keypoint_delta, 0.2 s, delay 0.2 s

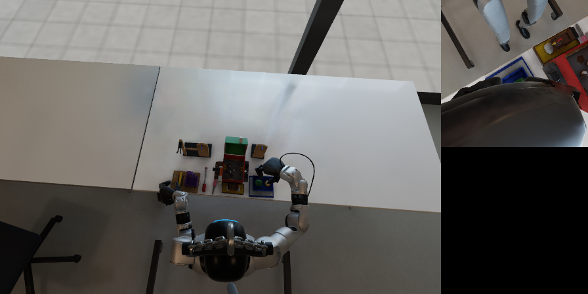R 204 975 270, -23 90 -36, -83 1 56, 30, tips -30 62 135, -29 96 126, -56 39 53. L -235 1107 282, 13 55 82, -99 5 12, 27, tips 29 66 128, 30 99 125, 58 42 50. Camera 1137, 0 92 40, 100 0 0

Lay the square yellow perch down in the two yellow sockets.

R501501499505500496495500504i500499500 L504498495508500499499501499t500500500i500500500
